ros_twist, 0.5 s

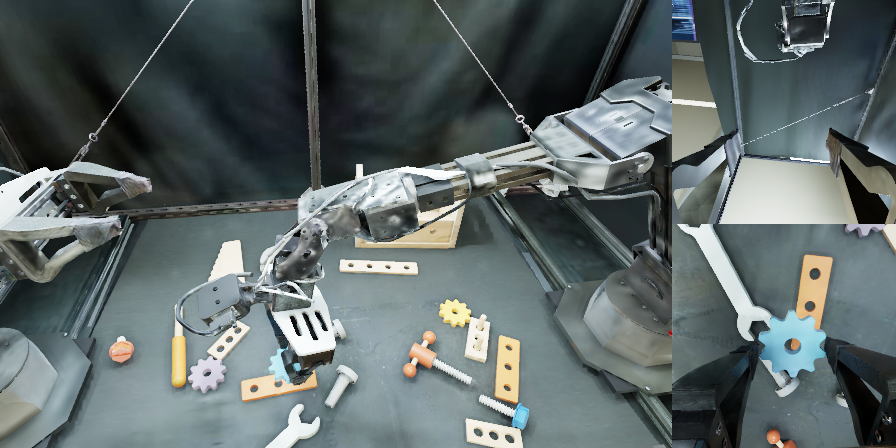R -28 66 86, -13 21 -97, 97 24 -8, 51. L -16 195 345, -6 -97 24, 100 -7 -7, 61. Camera -316 40 551, 77 -9 -63, -12 -99 0

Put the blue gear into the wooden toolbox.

right_twist: {linear: {x: 0.085, y: -0.082, z: 0.036}, angular: {x: -0.06, y: 0.07, z: -0.45}}
right_gripper: {position: 0.010}
left_twist: {linear: {x: 0.000, y: 0.000, z: 0.000}, angular: {x: 0.00, y: 0.00, z: 0.00}}
left_gripper: {position: 0.061}
